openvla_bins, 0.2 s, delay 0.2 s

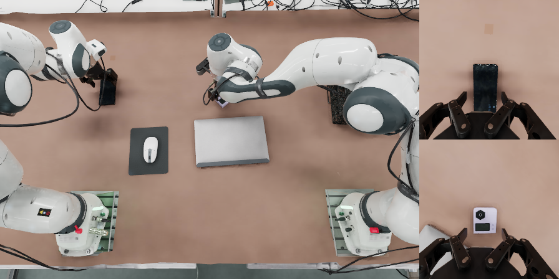R 63 -203 1089, 9 26 96, 75 -65 11, 88. L -473 -244 1124, 1 33 95, 100 -7 1, 88. Camera 1022, -1 -32 -95

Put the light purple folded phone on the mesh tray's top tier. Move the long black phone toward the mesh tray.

128 128 128 128 128 128 255 128 128 128 128 128 128 255
